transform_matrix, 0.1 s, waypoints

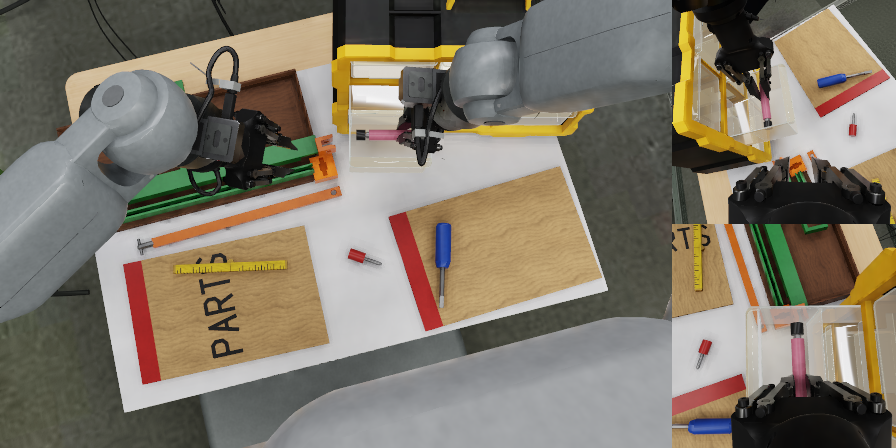R 438 -179 171, 17 21 -96, 96 -26 11, 15. L 410 -14 278, 3 -49 -87, -88 41 -26, 27. Camera 120 1 1197, 20 -5 -98, -25 -97 0
right matrix: 0.229 0.959 0.165 0.438 0.942 -0.262 0.212 -0.179 0.247 0.107 -0.963 0.171; gripper: 0.015
left matrix: -0.482 -0.876 0.034 0.410 -0.773 0.406 -0.487 -0.014 0.413 -0.261 -0.873 0.278; gripper: 0.027

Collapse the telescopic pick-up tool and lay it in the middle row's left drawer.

right matrix: 0.228 0.959 0.165 0.440 0.942 -0.261 0.212 -0.179 0.246 0.107 -0.963 0.161; gripper: 0.000
left matrix: -0.485 -0.874 0.032 0.410 -0.771 0.410 -0.487 -0.014 0.413 -0.261 -0.873 0.278; gripper: 0.029
